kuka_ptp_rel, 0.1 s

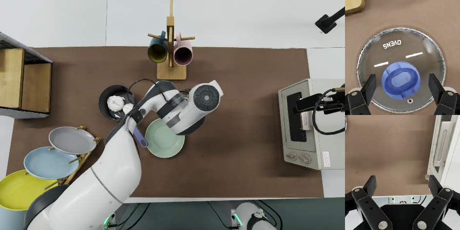R joints 1 -1 -3 -94 -1 86 2, 519 -413 322, -13 -2 -99, -2 -100 2, 88. L joints -38 46 -14 -67 18 123 -36, 611 -110 56, 19 -6 -98, -26 -97 1, 78. Camera 458 -4 749, 12 0 -99, -1 -100 0

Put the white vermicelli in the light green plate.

L: PTP_REL {A1 0.57, A2 -2.05, A3 0.40, A4 -1.93, A5 -0.60, A6 -0.44, A7 -1.75}
L: GRIP(66.3)
